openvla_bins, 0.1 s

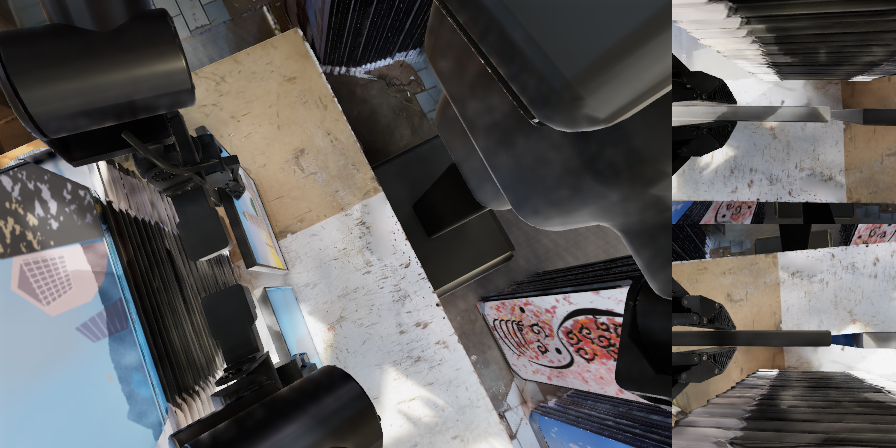R -177 -47 639, 3 17 98, -92 38 -4, 21. L -70 214 593, 1 15 99, 92 -38 5, 21. Camera 957, 0 -16 -99

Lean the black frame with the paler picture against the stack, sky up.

124 130 129 125 122 129 112 124 130 129 125 120 129 113
